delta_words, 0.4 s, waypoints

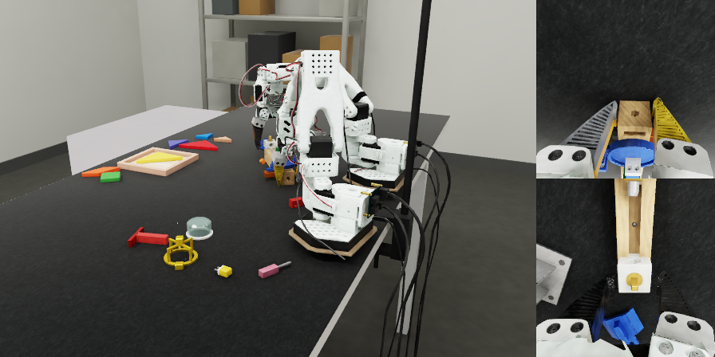R 2 310 1052, 5 100 -7, -98 3 -21, 33. L 35 322 882, -5 97 26, -98 0 -19, 25. Camera 340, 0 35 94, 100 0 0

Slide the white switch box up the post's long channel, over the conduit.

R left 1 up 8 away 7 tipaway 2 tipleft 2 close 1 L right 1 down 2 near 1 tipaway 0 close 7
